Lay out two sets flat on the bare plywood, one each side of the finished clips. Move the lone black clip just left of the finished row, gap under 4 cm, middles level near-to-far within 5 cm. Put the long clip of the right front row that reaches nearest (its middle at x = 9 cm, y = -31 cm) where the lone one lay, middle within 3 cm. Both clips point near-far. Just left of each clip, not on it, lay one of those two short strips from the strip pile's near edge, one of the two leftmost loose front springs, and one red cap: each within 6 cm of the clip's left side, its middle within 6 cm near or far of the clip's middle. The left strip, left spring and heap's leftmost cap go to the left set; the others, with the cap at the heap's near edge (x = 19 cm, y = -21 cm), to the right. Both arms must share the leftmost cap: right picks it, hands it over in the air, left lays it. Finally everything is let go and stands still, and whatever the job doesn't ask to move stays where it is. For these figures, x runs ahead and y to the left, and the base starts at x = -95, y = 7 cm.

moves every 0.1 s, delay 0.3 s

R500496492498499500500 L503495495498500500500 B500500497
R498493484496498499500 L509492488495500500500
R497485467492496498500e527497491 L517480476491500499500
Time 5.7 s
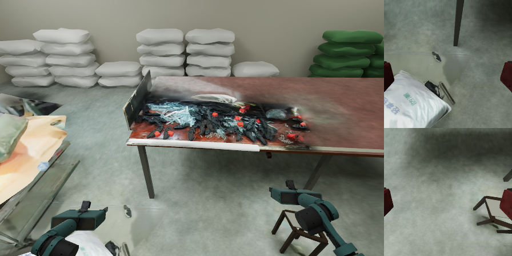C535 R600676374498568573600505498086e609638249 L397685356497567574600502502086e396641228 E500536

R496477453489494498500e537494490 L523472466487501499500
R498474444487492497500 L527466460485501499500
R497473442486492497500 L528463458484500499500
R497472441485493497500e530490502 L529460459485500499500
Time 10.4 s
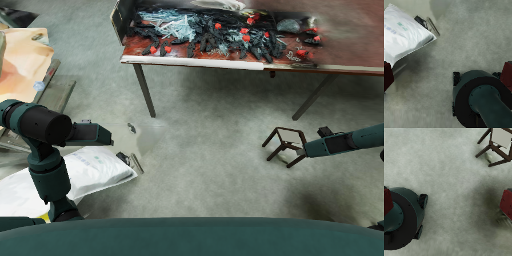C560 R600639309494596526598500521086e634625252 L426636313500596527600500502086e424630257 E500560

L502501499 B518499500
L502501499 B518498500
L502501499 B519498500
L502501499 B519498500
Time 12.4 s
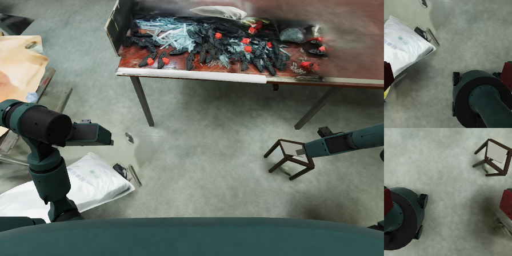C561 R597639307494596526598500521086e631624250 L423636311500596527600500502086e421630255 E500560

L502501499 B518498500
L502501498 B518498500
L501501498 B518498499
B519498499
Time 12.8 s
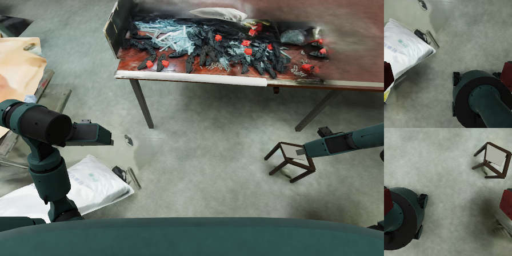C559 R596637312494596526598500521086e629622255 L422634317500596527600500502086e419628260 E500560

L502501499 B519498500
L502501499 B519498500
L502500499 B519498499
L502500499 B518498499
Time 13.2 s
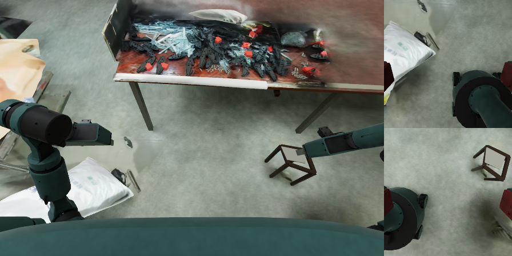C560 R597638309494596526598500520086e631624252 L423635314500596527600500501086e421629258 E500560

L501501499 B518498500
L502501498 B518498500
L502501498 B519499500
L502501499 B519499500
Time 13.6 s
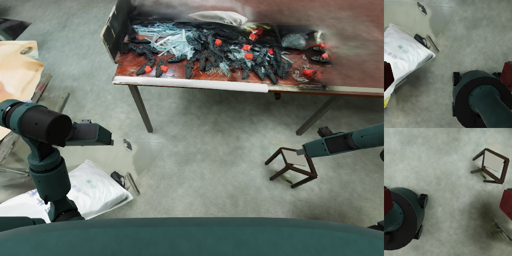C560 R601639311494596526598500521086e634624254 L427636316500596527600500502086e424630260 E500560

L501501499 B519499499
L501501499 B519498499
L502501499 B518498500
L502501498 B518498500
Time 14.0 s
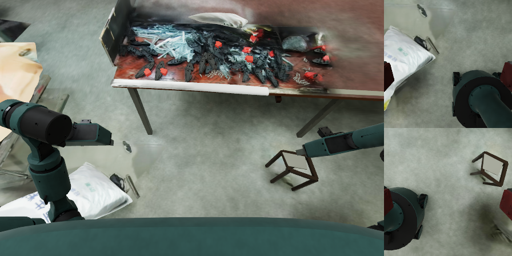C560 R597638308494596526598500520086e630623252 L423635314500596527600500501086e420629258 E500560

L502501498 B518498499
L502501499 B519498499
L502501499 B519498500
L501501498 B519498500
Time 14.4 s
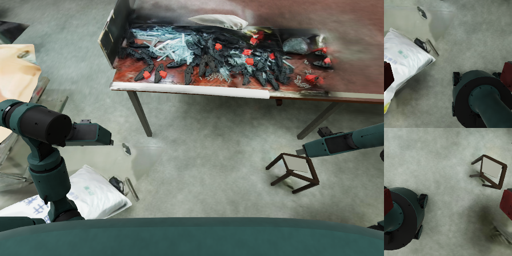C560 R600637306494596526598500520086e633623249 L426634312500596527600500501086e423628256 E500560

L502501498 B519498500
L502501499 B518498500
L502501499 B518498500
L502501499 B518498499
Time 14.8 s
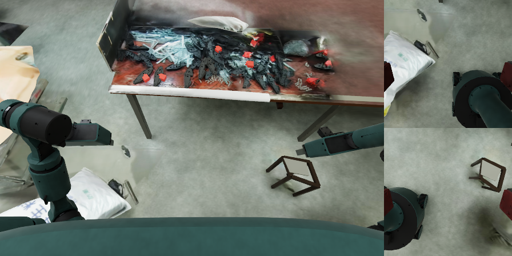C560 R598638309494596526598500521086e631623252 L424635314500596527600500502086e421629258 E500560

L502501499 B519498499
L501501498 B519498500
B519498500
B519498499
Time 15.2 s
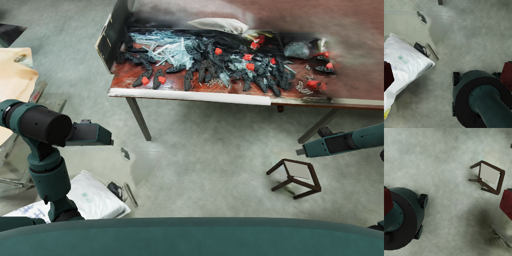C560 R598638310494596526598500521086e631624253 L423635314500596527600500502086e421629258 E500560

B518498500
B518499500
B518499499
B519499499
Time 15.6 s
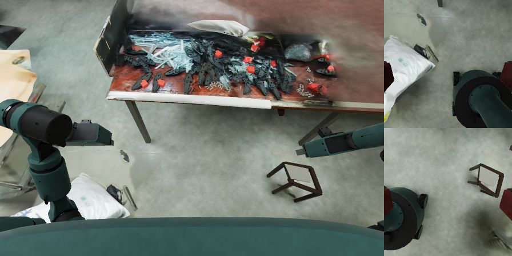C560 R597638308494596526598500521086e630623251 L423635313500596526600500501086e420629257 E500560

B519498500
B519498500
B519498500
B518498500
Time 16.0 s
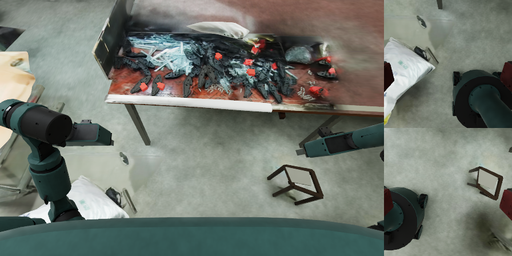C560 R601641311494596526598500521086e634627254 L427639316500596526600500501086e424632260 E500560

B518498500
B518498499
B519498499
B519498500
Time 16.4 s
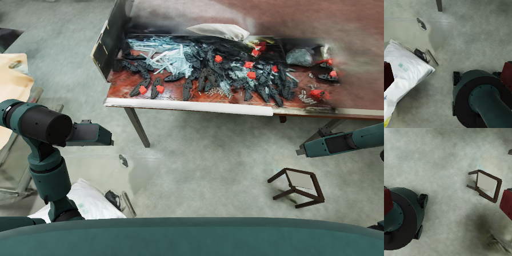C560 R597636311494596526598500521086e630622254 L423633317500596526600500501086e420627261 E500560

B519498500
B519498499
B518498500
B518498500
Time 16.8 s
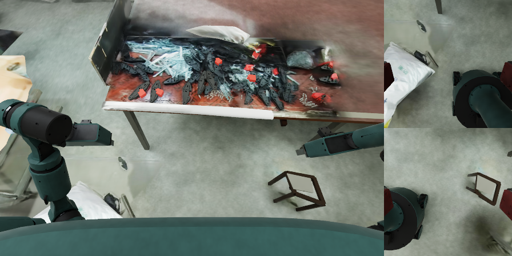C560 R597636307494596526598500521086e631622250 L423633311500596526600500502086e421627255 E500560

B518498499
B519498499
B519499500
B519499500
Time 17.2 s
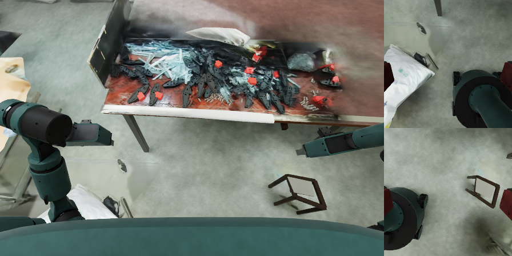C560 R594636308494596526598500520086e627622251 L420634314500596526600500501086e417628258 E500560

B519498500
B518498500
B518498499
B518498499
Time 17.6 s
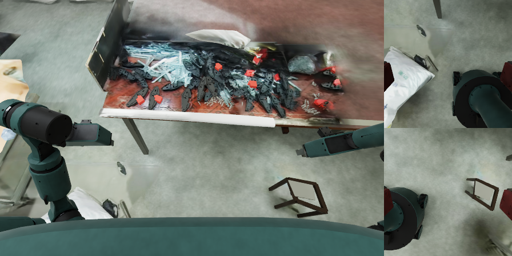C560 R595636310494596526598500521086e629621254 L422633316500596526600500501086e419627260 E500560

B519498500
B519498500
B519498500
B519498500
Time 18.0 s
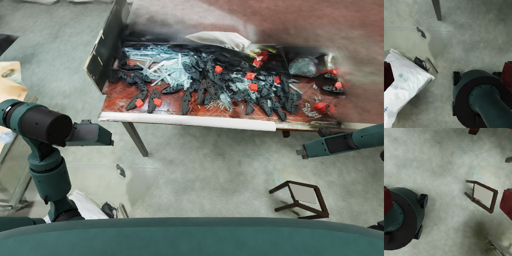C559 R598637311494596526598500521086e631622254 L424634314500596526600500502086e422628258 E500560

B518498499
B518498499
B518498500
B518499500
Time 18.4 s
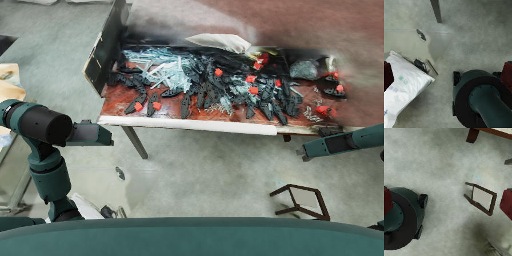C560 R596638310494596526598500521086e630623253 L422635315500596526600500502086e420629259 E500560

B519499499
B519498499
B519498500
B519498500
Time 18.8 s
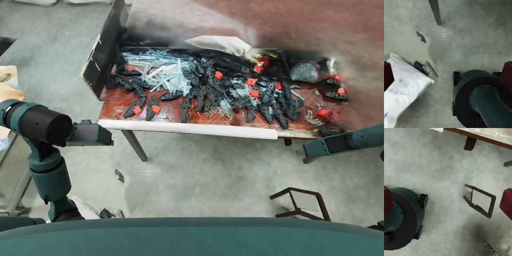C560 R597640309494596526598500520086e630626252 L424638315500596526600500501086e420632259 E500560

B519498499
B518498500
B518498500
B518498499
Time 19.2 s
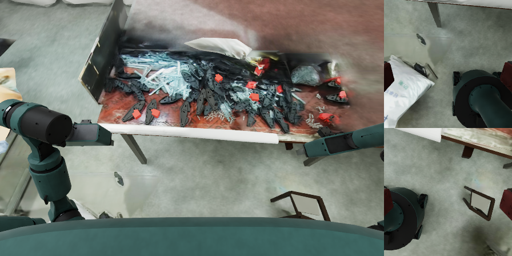C560 R596639314494596526598500521086e630625258 L423637320500596526600500501086e420631264 E500560

B518498499
B519498500
B519498500
B519499500
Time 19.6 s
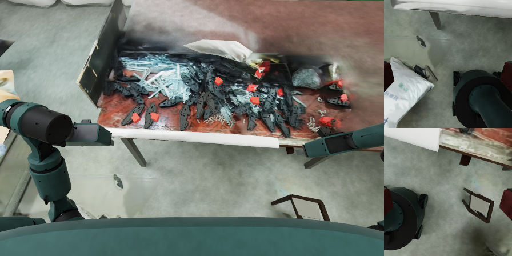C559 R593639313494596526598500521086e626625256 L419637318500596526600500501086e416631262 E500560

B519499499
B519499499
B518498500
B518498500
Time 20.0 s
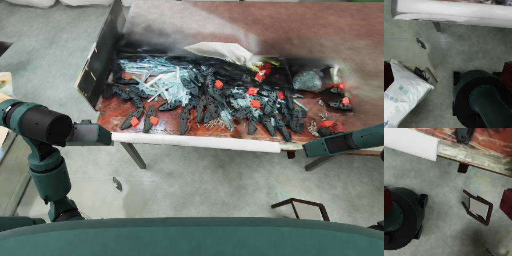C560 R596638310494596526598500521086e629623253 L422635315500596526600500501086e419629259 E500560

B518498499
B519498500
B519498500
B519498499
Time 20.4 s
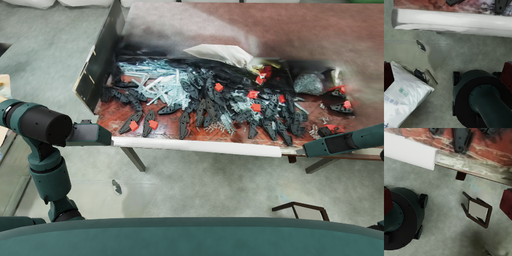C559 R600632315494596526598500520086e633618258 L427630321500596526600500500086e423624265 E500560

B519498499
B518498500
B518498500
B518498499
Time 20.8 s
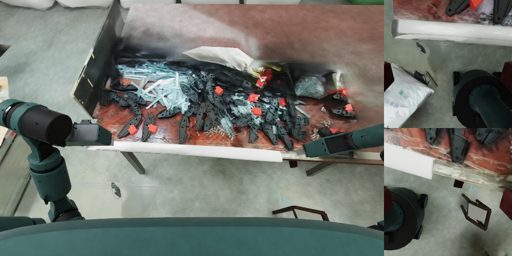C560 R598638309494596526598500520086e631624252 L424636315500596526600500501086e421630259 E500560

B519498500
B519498500
B519498499
B519498499
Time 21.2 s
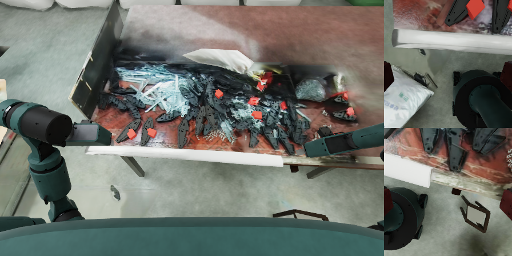C560 R598640308494596526598500520086e630625251 L424637315500596526600500501086e421631259 E500560

B519498500
B519498500
B518499500
B518499500
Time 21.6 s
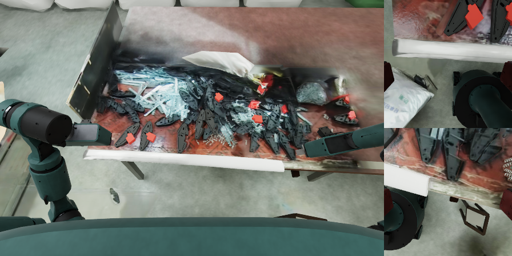C559 R599638313494596526598500521086e632623256 L425635317500596526600500502086e423629261 E500560

B518499500
B518498499
B519498500
B519498500
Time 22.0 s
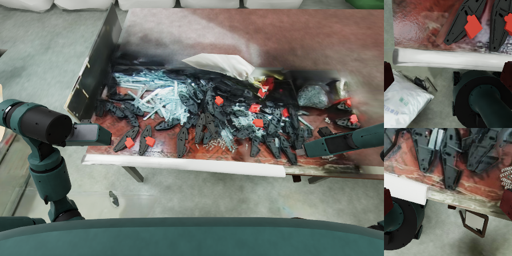C560 R599635308494596526598500521086e632621251 L425632312500596526600500502086e422626256 E500560

B519498499
B519498499
B519498500
B518498500
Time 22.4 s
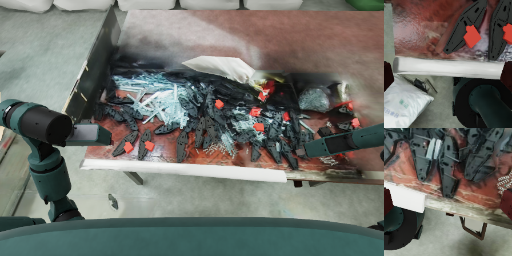C560 R598638309494596526598500521086e631624253 L424636315500596526600500501086e421629259 E500560

B518498500
B518498499
B519498499
B519498500
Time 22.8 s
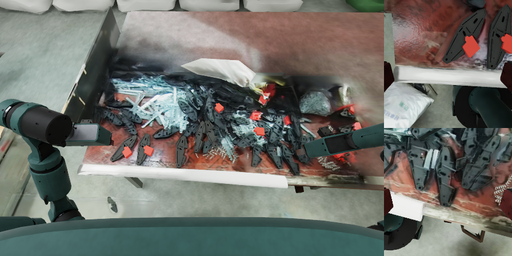C560 R597639309494596526598500520086e629624252 L423636315500596526600500501086e420630259 E500560

B519498500
B519498500
B513499500
B508499500
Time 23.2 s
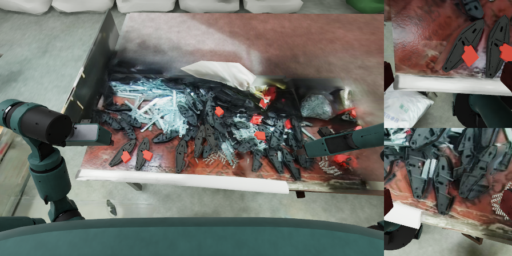C561 R597638308494596526598500522086e630623252 L423635312500596526600500502086e421629256 E500560

hold
hold
hold
hold
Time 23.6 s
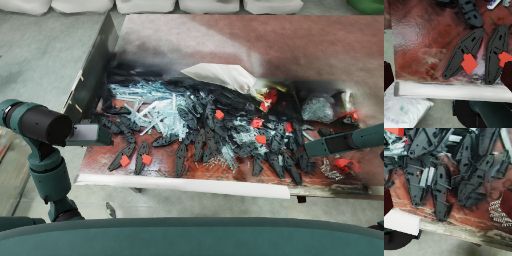C560 R600637310494596526598500521086e633623253 L426634314500596526600500502086e423628258 E500560

R500507497497498499460 L508503501500500500470
R500514493493496498460 L515505501499500500470
R501529485487493496470 L532512501496501500484
R502540480483490495489e513494496 L546517502494502500500
R502539479486492496500e518493491 L558521501493503501500
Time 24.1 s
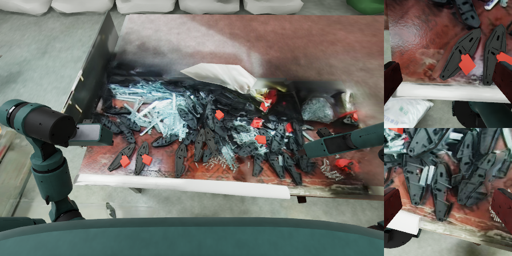C560 R599639309494597523597500523062e634622253 L428635314500597526600500501065e425628257 E500560

R503534481491494497500 L565523501493503501500
R502524486495497498500 L568524502492504500500
R501514492 L568524502492504500500
R501506497e515491498 L564522502493503500500
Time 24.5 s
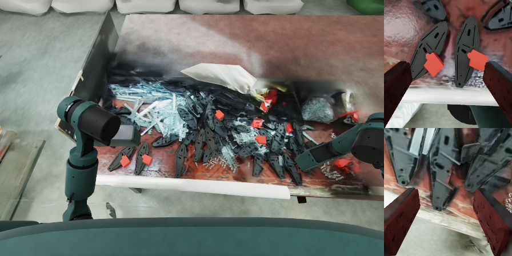C560 R600654301499600502594501535042e637621250 L448643315499598518600501499057e435626255 E500560

R500502499e517489503 L559520502493502500500
L549517502495502500500
L539514502496502499500
L525511501
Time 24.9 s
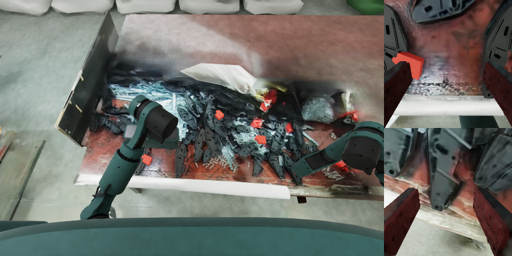C560 R600659298500600499593500536042e641620247 L476654316499600506600501494057e448619255 E500560

Re509493502 L513507501
Re509493502 L505504500
hold
hold
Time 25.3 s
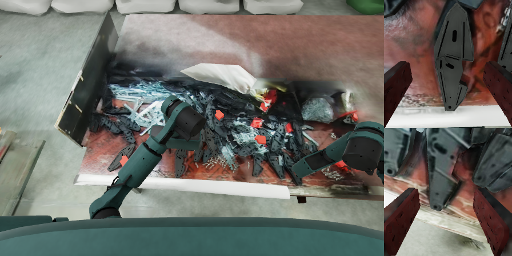C560 R600659298500600499593500536042e643618248 L490660317500600501600500492057e454614258 E500560

hold
R499506500 L501507500
R498512499 L502513500500501500500
R498517498 L502518499
R499520499e507497494 L501521499500502501500
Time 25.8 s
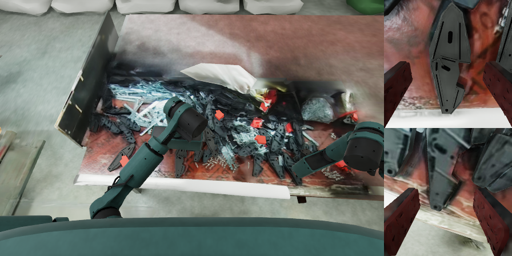C560 R600660298500600499593500536042e645617248 L491661317500600501600500492057e454614258 E500560

R500517499e508495497 L500517499
R501512500 L500512500
R500506500500500500473 L500506500500500500471
R500501499500500500473 L500501500500500500471
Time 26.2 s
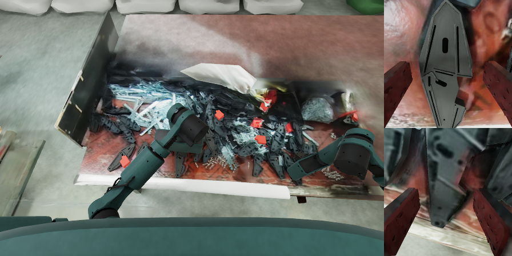C560 R599666298500600500593500537042e646617246 L492667317500600501600501490057e453615257 E500560

R500500500500500500482e507494503 L500500500500500500484
R500501500500500500482e508493504 L500501500500500500484
R501500500500500500482 L500500500500500500484
hold
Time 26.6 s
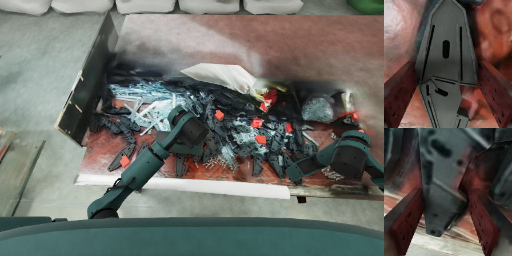C560 R599669298500600500593500536033e647616246 L492669317499600501599501490045e452615257 E500560

hold
hold
R501493500 L500492500
R500486500 L500485500
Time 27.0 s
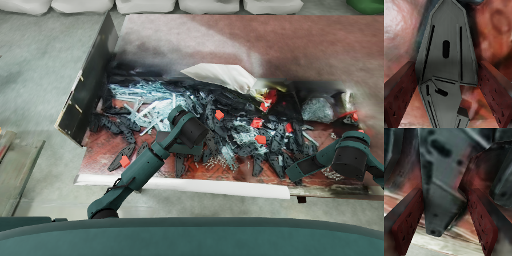C560 R599669298499600500593501536033e648614247 L492669317499600501599501490045e453615257 E500560

R497473500 L493475500
R494462501 L486467501500499499490
R480469503500501500490 L467478503
R467481503500502500490 L450491504500498500490
R449492504500503500490 L436498504500497501490
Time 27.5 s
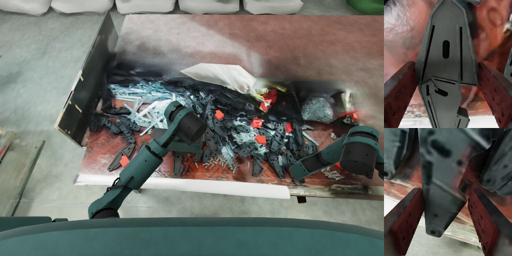C560 R599661298500600499593500536033e647614251 L490662316500600501600500490045e452615257 E500560

R436497505501505500490 L430500504500497500490
R430499505501505501490 L428501505500496500490
R430500505500505501490 L428500505500496501490
R430499505500504500490 L428500505
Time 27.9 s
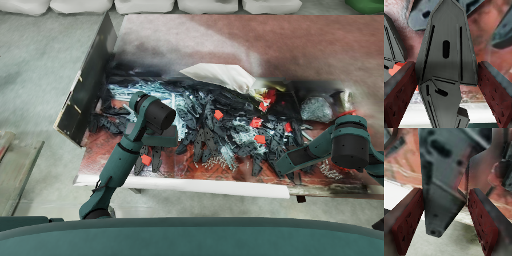C560 R582654299500600499595500531033e634617262 L468657318500600502600500493045e444620257 E500560

R430499505500504500490 L428500505500497500490
R430499505500505500490 L437500505500497500490
R430499505500505500490 L445500504500497500490
R430499504500505500490e438489505 L460507503
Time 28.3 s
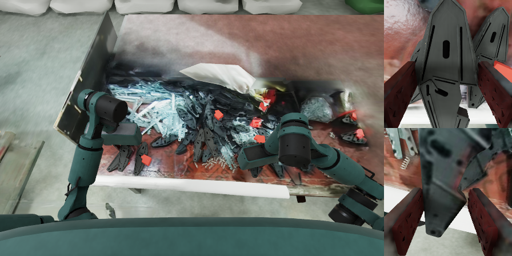C560 R553654301500600499597500523033e608620273 L437658320500600501600500498045e430626258 E500560

R430499504501505500490e439486502 L473515502
R431499504500505501490 L487523501
R434499504500505501490 L496527500
R444501503500504500490 L500521499
